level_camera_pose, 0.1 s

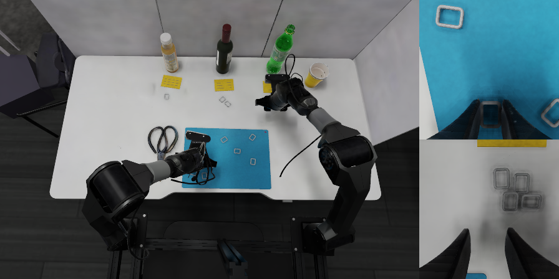R 245 847 402, 1 97 23, 100 -1 -1, 30. L -32 890 207, 5 97 25, 98 1 -22, 18. Camera 912, 1 95 30, 100 -1 0
R561712350501597523600499499030 L492722302505597525598501478018

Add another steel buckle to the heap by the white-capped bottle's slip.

R547712337501597523600499502031 L491715306504597523598501479006
